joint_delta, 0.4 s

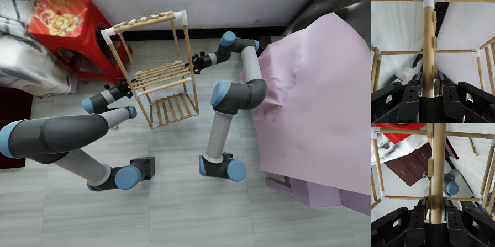R joints -190 -33 51 -13 -30 -57, 649 -62 340, -33 94 5, -59 -17 -79, 23. L joints -176 -58 126 -220 -144 -103, 552 270 344, 57 -77 -27, 60 17 78, 22. Camera 168 1 1104, 15 -4 -99, -6 -100 3

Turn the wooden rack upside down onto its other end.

R500489518526526729477 L521433454839442473478
